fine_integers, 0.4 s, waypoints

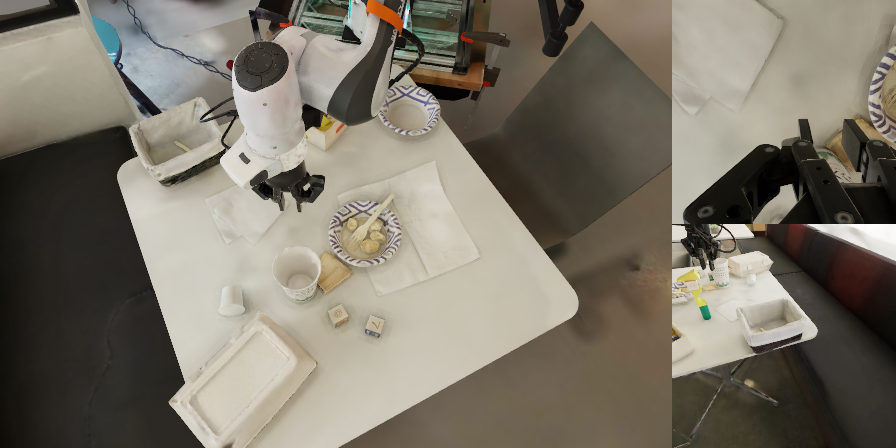R 640 -68 137, 1 2 -100, -11 99 2, 30. Camera 1040 103 890, -44 -9 -89, -20 98 0
64030,-6791,13659,-1781,31280,288,2979

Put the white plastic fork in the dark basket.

55125,7874,11167,6320,30768,58,2982
